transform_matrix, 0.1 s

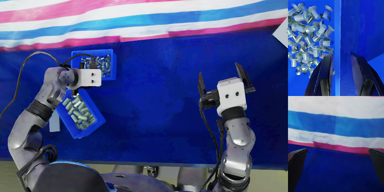R 297 -202 206, 92 27 -29, 27 -96 -4, 82. L 304 200 41, 10 -15 -98, -99 -1 -10, 22. Camera 160 -190 885, 11 24 -96, 4 -97 -24
right matrix: 0.295 0.268 0.917 0.297 0.040 -0.962 0.269 -0.202 0.955 -0.043 -0.295 0.206; gripper: 0.082
left matrix: -0.005 -0.995 0.100 0.304 -0.989 -0.009 -0.147 0.200 0.147 -0.100 -0.984 0.041; gripper: 0.022

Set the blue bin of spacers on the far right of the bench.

right matrix: 0.295 0.268 0.917 0.297 0.040 -0.962 0.269 -0.202 0.955 -0.042 -0.295 0.206
left matrix: -0.006 -0.995 0.098 0.304 -0.989 -0.008 -0.147 0.200 0.147 -0.098 -0.984 0.048; gripper: 0.023
